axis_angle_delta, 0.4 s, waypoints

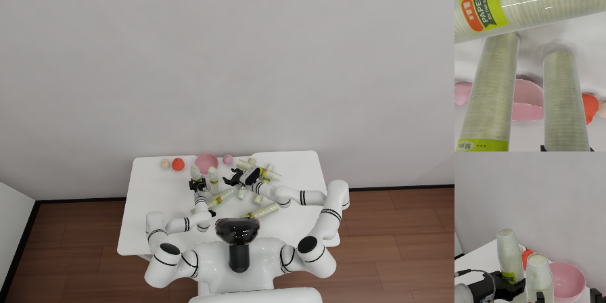R 430 13 282, 59 65 -49, 72 -69 -4, 59. L 472 191 158, 87 16 -47, -19 98 -1, 48. Camera -124 31 1406, 52 -1 -85, -5 -100 -2

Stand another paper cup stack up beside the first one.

right position: 0.0 -0.1 0.0; rotation: -0.84 -0.52 0.14 0.2; gripper: 6.0
left position: -0.2 -0.1 -1.6; rotation: 0.40 0.70 -0.60 0.3; gripper: 4.0
